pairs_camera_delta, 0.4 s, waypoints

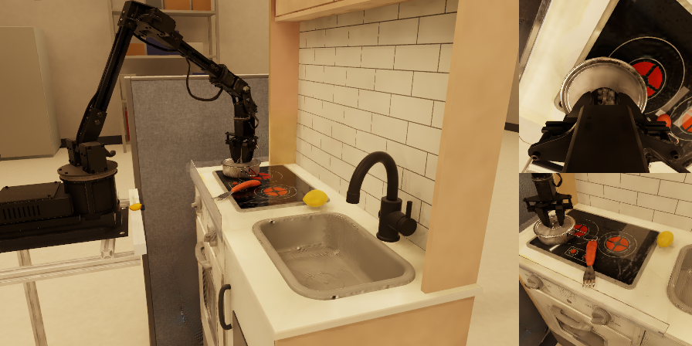R -43 -39 955, 1 96 29, 77 18 -61, 27. Camera 287, 0 -96 -29

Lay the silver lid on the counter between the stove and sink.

position x=-1 y=+1 z=+1 rotation rx=-0.3 ry=-0.3 rz=+0.0 grip=-27
